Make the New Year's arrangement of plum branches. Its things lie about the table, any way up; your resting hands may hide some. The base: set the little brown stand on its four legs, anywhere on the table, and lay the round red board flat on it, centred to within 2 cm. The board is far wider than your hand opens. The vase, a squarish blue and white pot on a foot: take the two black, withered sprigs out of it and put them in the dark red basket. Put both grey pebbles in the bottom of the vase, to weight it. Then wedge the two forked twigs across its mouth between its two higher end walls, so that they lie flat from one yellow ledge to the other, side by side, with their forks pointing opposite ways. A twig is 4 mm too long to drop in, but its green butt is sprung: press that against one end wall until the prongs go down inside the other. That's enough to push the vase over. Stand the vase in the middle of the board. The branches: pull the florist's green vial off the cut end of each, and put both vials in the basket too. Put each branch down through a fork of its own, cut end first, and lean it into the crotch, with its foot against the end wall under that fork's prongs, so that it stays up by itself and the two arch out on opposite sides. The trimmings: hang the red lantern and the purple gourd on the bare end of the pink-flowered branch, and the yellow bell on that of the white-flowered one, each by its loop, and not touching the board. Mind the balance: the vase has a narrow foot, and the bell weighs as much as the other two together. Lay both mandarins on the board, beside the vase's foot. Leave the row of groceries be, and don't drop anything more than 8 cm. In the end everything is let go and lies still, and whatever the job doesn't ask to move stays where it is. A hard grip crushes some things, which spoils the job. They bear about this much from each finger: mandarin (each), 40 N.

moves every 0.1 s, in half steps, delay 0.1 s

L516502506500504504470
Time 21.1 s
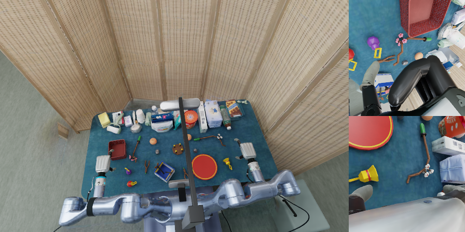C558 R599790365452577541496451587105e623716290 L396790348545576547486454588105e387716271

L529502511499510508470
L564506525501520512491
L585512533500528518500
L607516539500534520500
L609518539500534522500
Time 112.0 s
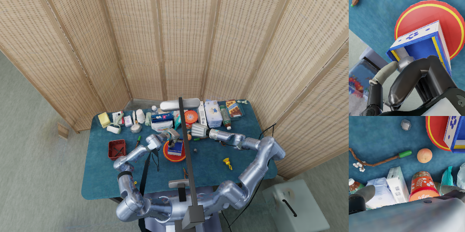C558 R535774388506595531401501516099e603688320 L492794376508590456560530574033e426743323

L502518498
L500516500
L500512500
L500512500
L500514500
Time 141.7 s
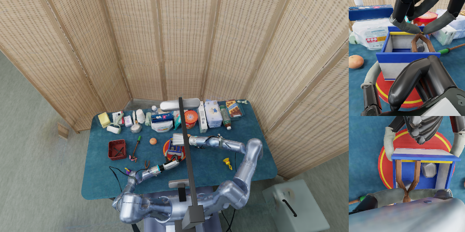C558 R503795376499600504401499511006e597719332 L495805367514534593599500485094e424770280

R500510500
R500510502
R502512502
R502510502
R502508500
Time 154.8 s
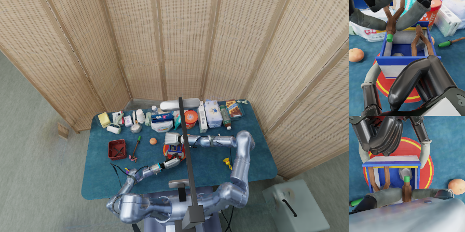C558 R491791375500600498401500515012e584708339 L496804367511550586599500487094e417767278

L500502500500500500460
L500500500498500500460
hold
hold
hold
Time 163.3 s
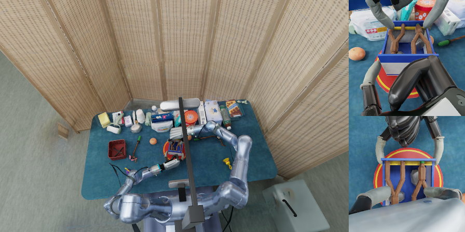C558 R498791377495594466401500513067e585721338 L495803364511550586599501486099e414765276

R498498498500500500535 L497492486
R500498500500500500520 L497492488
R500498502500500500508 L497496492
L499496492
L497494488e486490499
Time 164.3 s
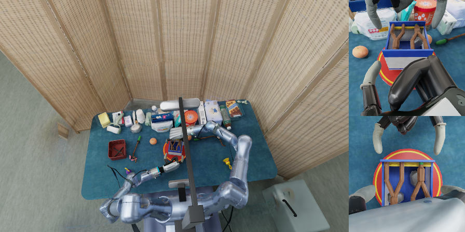C558 R498791377495594466401500513098e585720338 L495800359511550586599501486099e411763273

hold
hold
R502506500
R502512500
R500524500
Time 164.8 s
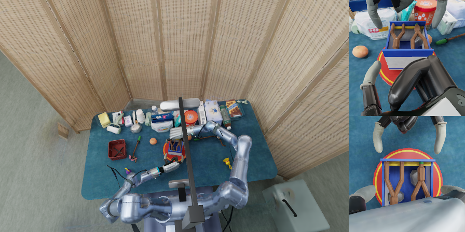C558 R498792377495594466401500513098e585722338 L495800359511550586599501486099e411763273

R502536500
R502538500
R502538500
R502528498
R502520498
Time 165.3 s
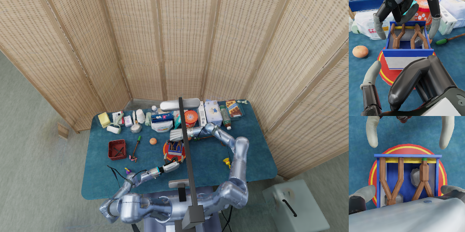C558 R498800378495594466401500513098e583726338 L495800359511550586599501486099e411763273

R502510498
R500504498
R500502500500502500460
R500502500500502500460
R502502500500500500460
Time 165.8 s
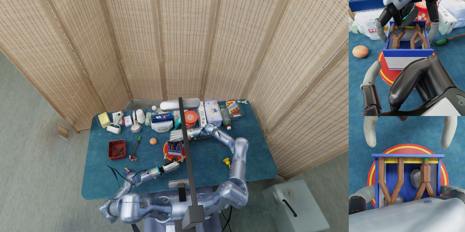C558 R498801378495594466401499513094e583728338 L495800359511550586599501486099e411763273

R502502500500500500460
R502502500500500500460
R502494500
R500488500
R500474500
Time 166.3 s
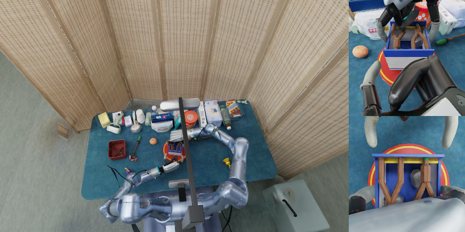C558 R499800377496594466401500513094e583727338 L495800359511550586599501486099e411763273

R498462502
R496464504
R496472502
R496484500
R496490502
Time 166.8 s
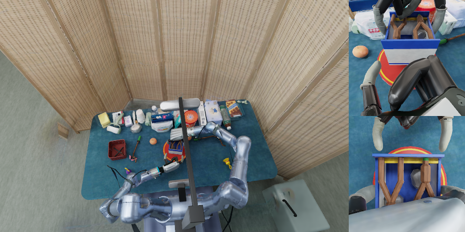C558 R499794377496594466401500513094e585723338 L495800359511550586599501486099e411763273

R494494501
R494494501
R496494500
R496494500
R496494502
R498496502
hold
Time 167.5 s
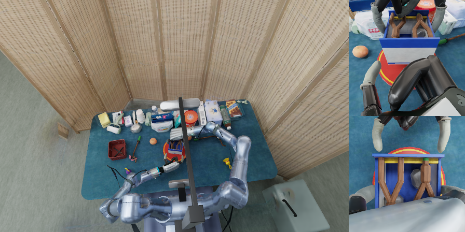C558 R499794377495594466401500513094e585722338 L495800359511550586599501486099e410763273

hold
hold
R500500500500508500490 L496488498
R500500500500516500490 L492478495500502498500
R504502500502534500490 L485456492498506498500
R506502503502548498490 L477440492498508500500
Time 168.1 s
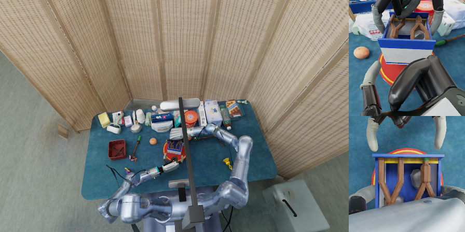C558 R498793377489593465404499527094e585717338 L493796358514551585599499485099e407759273

R508500505504552498490 L473424491500510500500
R505498509506554499490 L471420491500512500500
R505498507506558497490 L459418492500510498500
R507496507504560496490 L446420495498508496500e467452485
R507500507504558498490 L423442502501502492500e485476472
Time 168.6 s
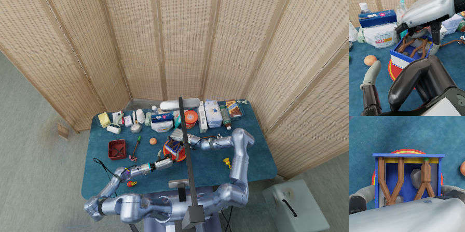C558 R498792377474594476430499571094e576700340 L484777356522554581597496476099e397748273

R505504507504554498490 L404458511505496488500
R502518500502536498490e431514509 L402514514505490494500
R498528500500520498490e451526507 L410552515506488501500
R500534500502508498490 L432582513501488506500e527540493
R500532502 L451592511499490512500e528542499
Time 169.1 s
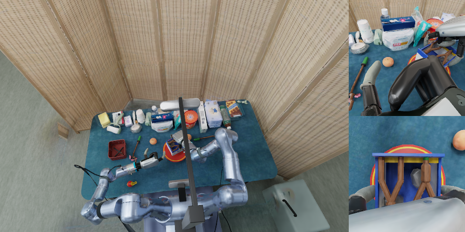C558 R499797377469594485454499589094e561700343 L462781359518549585598495482099e397748269

R500522502 L469570509499492510500
R502510504 L481546506499494506500
R500502504 L494522503
L500508500
R500500502500500500516
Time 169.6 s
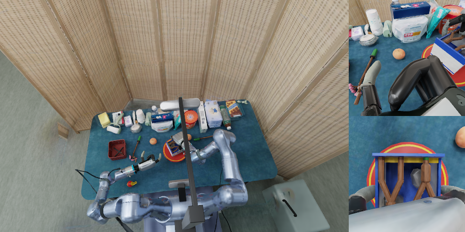C558 R499801377469594485454499589094e560704343 L457792360511550586599501487099e401753269

R500500502500500500516
R500500500500498500512
hold
hold
hold
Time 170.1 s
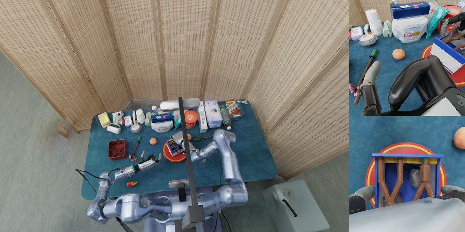C558 R498800378469594486454498589098e560703343 L458792360512550586599500486099e401753269

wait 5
R500492502
R502484502
R506462505502500498500
R509444507
R528436523511492491500
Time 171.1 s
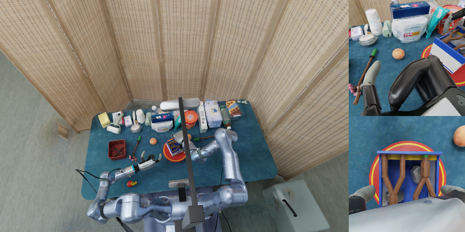C558 R501794379470594486454499589098e562698342 L458792360512550586599500486099e401753269

R547436535516486483500
R561460550521480474500
R566484563525474466500
R560526562526472464472
R546552561525470466472
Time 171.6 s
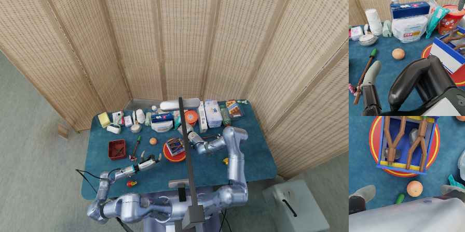C558 R516787393496600503437495577088e568692340 L458792360512550586599500486099e401753269

R529586547523468468488
R520602544523470472500
R513610533520474478500
R509606529520478480500
R504578517513484487500
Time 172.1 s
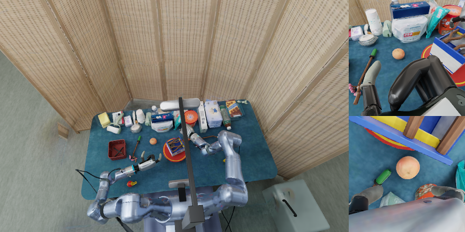C558 R522812404517595525419499559074e567711343 L458792360512550586599500486099e401753269

R501548508507490493500
R499520506504496496500
R498508500
hold
hold
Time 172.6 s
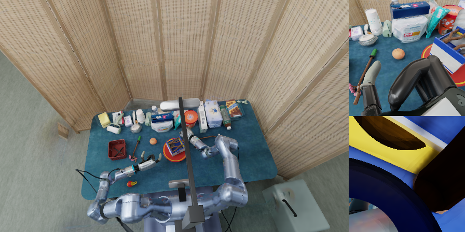C558 R522818405518594528417500556074e566722343 L458792360512550586599500486099e401753269

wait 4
R500504500
R500510500
R500524498
R500534498
R500538496
R500536498
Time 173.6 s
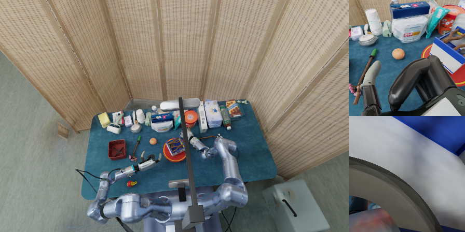C558 R522823406518594529417499556074e566727342 L458792360512550586599500486099e401753269

R500528498
R500520496
R500510498
R500504498
R500500500500500500460
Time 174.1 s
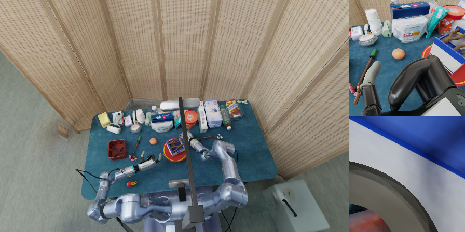C558 R522827406518594529417499556074e565731341 L458792360512550586599500486099e401753269

R500500500500500500460
R500502498500500500460
R500502498500500500460
R500500500500498500460
R500490500
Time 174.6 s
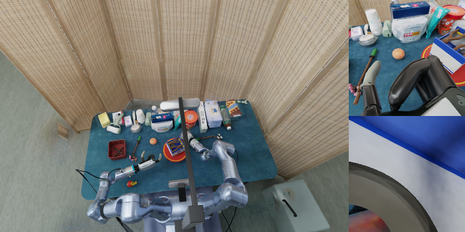C558 R522828405518594529417499555048e565730341 L458792360512550586599500486099e401753269

R502480500
R500464502
R500450504
R497454506
R497466506
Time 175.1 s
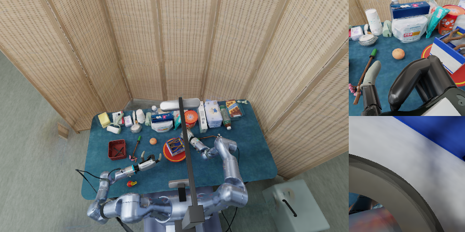C558 R522820405518594529416500555048e566725342 L458792360512550586599500486099e401753269

R498482504
R498492504
R498496502
R498496502
R498496502
R498496502
R498498502
